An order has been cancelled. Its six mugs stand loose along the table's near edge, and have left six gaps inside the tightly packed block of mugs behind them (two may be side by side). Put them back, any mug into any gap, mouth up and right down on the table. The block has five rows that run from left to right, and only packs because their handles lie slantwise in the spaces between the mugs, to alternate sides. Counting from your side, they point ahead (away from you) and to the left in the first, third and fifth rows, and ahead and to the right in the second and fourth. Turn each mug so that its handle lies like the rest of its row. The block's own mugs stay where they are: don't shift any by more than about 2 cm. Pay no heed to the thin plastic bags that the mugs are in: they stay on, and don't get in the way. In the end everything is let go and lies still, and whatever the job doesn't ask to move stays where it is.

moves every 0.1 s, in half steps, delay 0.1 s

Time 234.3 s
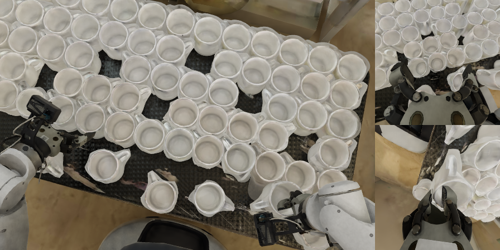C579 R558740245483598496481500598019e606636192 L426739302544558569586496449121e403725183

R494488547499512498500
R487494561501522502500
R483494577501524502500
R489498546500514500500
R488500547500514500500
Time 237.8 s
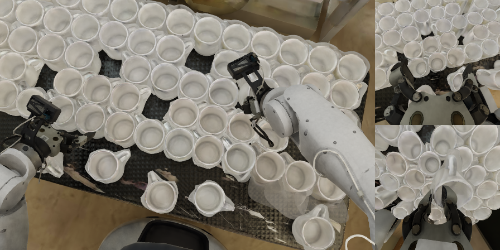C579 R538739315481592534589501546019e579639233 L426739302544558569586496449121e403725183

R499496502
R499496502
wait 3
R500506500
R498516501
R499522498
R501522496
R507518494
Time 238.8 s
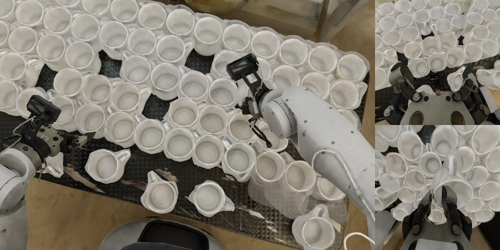C579 R538741315480592535589502546019e580640234 L426739302544558569586496449121e403725183

R508518490
R509518485
R510518485
R505522495493502496500
R499524502488502493500
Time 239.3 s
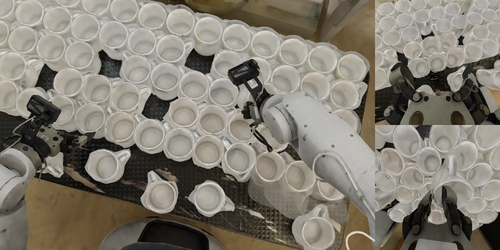C579 R539745313481592534589501545019e579642234 L426739302544558569586496449121e403725183

R488534516480500487500
R481540524473498484500
R481554524476498486500e432566549
R484558519482498488500e444570538
R489546507488498493500
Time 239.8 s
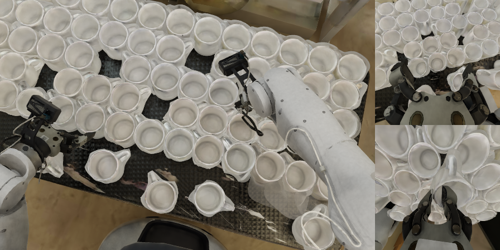C579 R537754317492598517590500544019e568650243 L426739302544558569586496449121e403725183

R492538502493498498500
R496532501
R499534498
R501528498
R501522498
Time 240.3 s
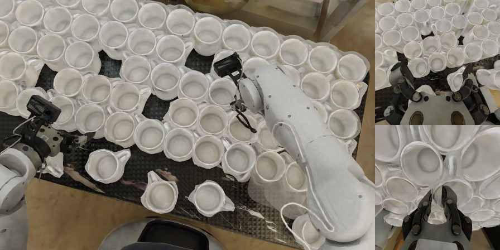C579 R536762318493599513589500545019e563659246 L426739302544558569586496449121e403725183

R501516498
R499514498
R502516499
R500516500
R501516498
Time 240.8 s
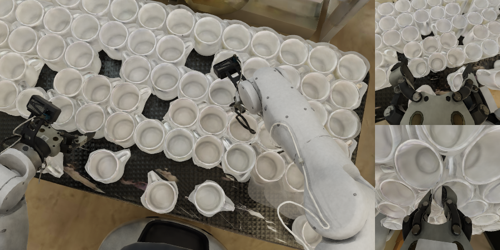C579 R536766318493599513589500545019e563661247 L426739302544558569586496449121e403725183

R499512498
R501508498
hold
hold
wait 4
R500502500499500498514
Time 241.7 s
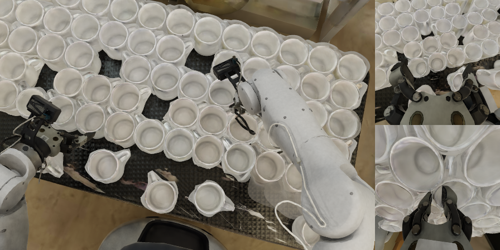C579 R536768317493599513589500545019e562663247 L426739302544558569586496449121e403725183

R500502500499500498511
R499502498500500500508
R501504496
R501504496
R501502498
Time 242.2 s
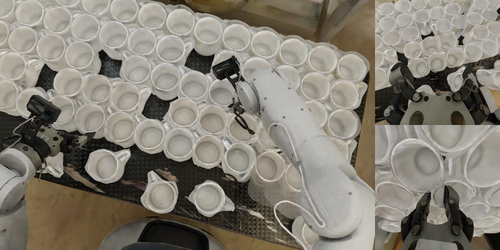C579 R536768318494599513589500545030e562662247 L426739302544558569586496449121e403725183

R501502498
R501502498
R501502498
R501502498
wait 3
R500482500
R500464500
R502430501502498499500
R504410499502496499500
R516412481502482499514
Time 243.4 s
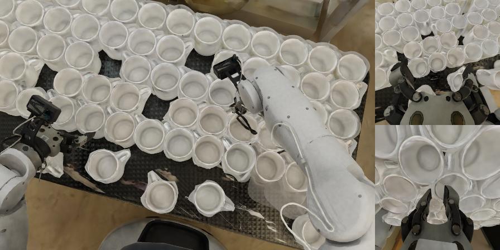C579 R537760316494599512589500546030e564657245 L426739302544558569586496449121e403725183

R526426464500470500514e555442467
R534458450498464499509e559460464
R532480448498464501500
R533494444500464500500
R537494445500462500500
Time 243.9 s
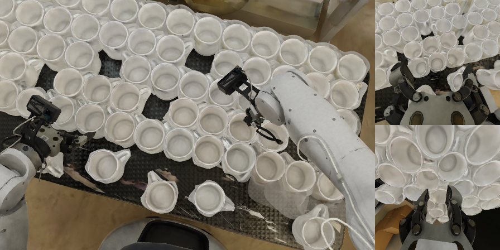C579 R543749306492599509572500569043e575646238 L426739302544558569586496449121e403725183

R537494445498462499500
R538494447499464498500
R535494445499464498500
R535494443498462499500e547492461
R535496445499462498500e547498459
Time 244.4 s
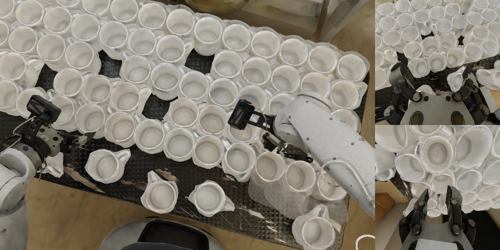C579 R552749291492600505544500590043e584640230 L426739302544558569586496449121e403725183

R531496446500464500500
R533494444500464500500
R535494443499464498500
R535496443499464498500
R533496444499462498500
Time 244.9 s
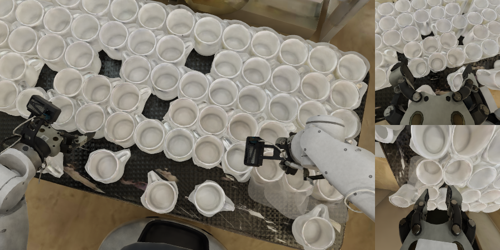C579 R560749277493600501511499599043e595640220 L426739302544558569586496449121e403725183

R533496444500462500500
R533496444500464500500
R533496446500464500500
R531496444500464500500
R531496444502464499500e527504439
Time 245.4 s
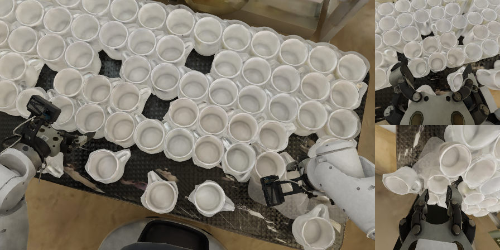C579 R569749263495600499475500597043e604642206 L426739302544558569586496449121e403725183

R531498444502464499500e520492441
R535496443501464498500
R535496445501464498500
R533496444502464499500e505480443
R533496444502464499500e495464450
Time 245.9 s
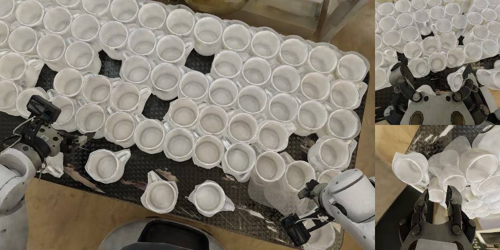C579 R577749249497600499443499582043e609642192 L426739302544558569586496449121e403725183

R537500445501464498500
R538506447501464496500
R536514449501466498500e478452487
R531518454501472498500e477454498
R531514461498478494500
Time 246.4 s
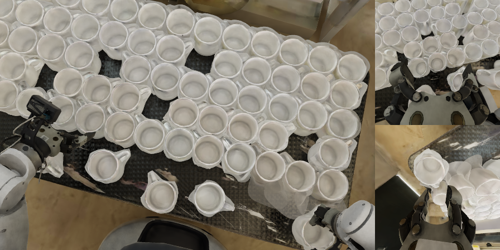C579 R585752236498600500420498560043e607634183 L426739302544558569586496449121e403725183

R521512470499482496500
R519510476501484498500
R515508479502488499500
R512506484500490500500
R511504489499492498500
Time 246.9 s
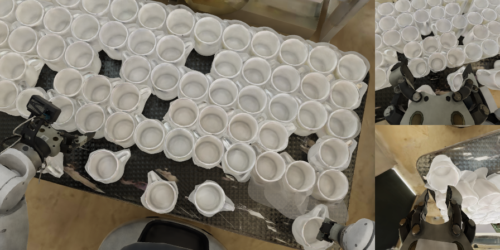C579 R589755229499600500412499547043e605629183 L426739302544558569586496449121e403725183

R510504491501494498500
R509504494501494498500
R507504494
R507506496500496500500
R505508497
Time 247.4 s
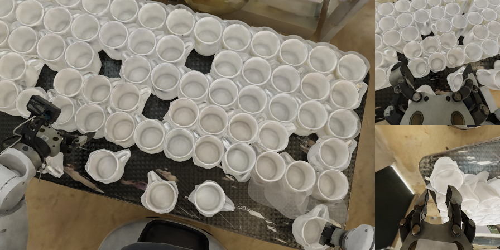C579 R591757227500600501410499543043e604629183 L426739302544558569586496449121e403725183

R506504498
hold
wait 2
R506512500
R508524498501502498500
R503532497
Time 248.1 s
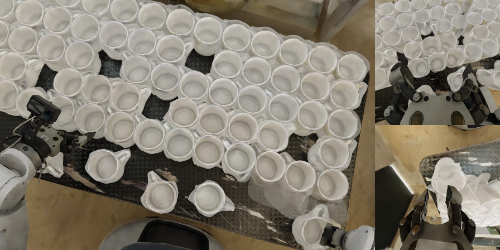C579 R592759226500600501409500542043e605630183 L426739302544558569586496449121e403725183

R499530498
R500524500
R500520500
R500516500
R500514500
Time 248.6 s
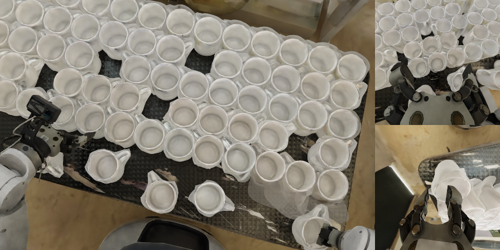C579 R592765226500600501409500543043e607635185 L426739302544558569586496449121e403725183

R501512502
R502512501
R502512501e501506512
R501508502e499502513
hold
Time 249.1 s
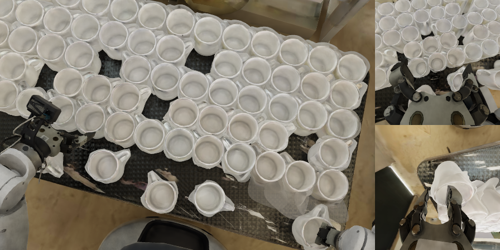C579 R592768226500600501410500543043e608638186 L426739302544558569586496449121e403725183

hold
hold
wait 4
R502500499500500500494
R502500499500500500494
R500500500500500500488
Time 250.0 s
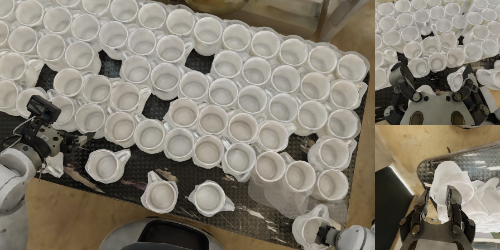C579 R592768226500600501410500543040e608638187 L426739302544558569586496449121e403725183

R499500498500500500488
R499500498500500500488
R499500498498500501488
R500500500500500500488
R500500500500500500488
